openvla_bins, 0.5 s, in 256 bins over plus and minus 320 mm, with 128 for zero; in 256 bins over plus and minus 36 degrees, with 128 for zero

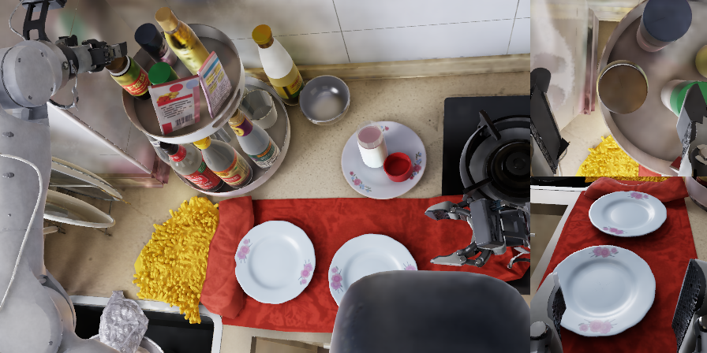R 279 101 930, -92 15 36, -2 -94 35, 76. L -277 -211 931, 23 -36 91, 96 -6 -27, 76. Camera 1131, -28 -33 -90

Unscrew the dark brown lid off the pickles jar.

128 128 128 128 128 128 162 128 128 129 128 128 128 136
